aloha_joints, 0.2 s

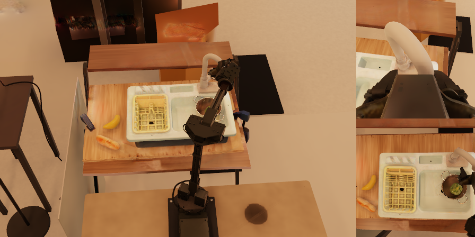R joints -25 4 -5 30 55 -45, 403 -121 189, 68 13 -72, 16 -99 -2, 49. Camera -623 79 1166, 64 -3 -76, -5 -100 0
[-0.443, 0.074, -0.085, 0.531, 0.953, -0.781, 0.87]

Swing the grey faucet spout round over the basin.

[-0.286, -0.096, 0.095, 0.330, 0.781, -0.454, 0.90]
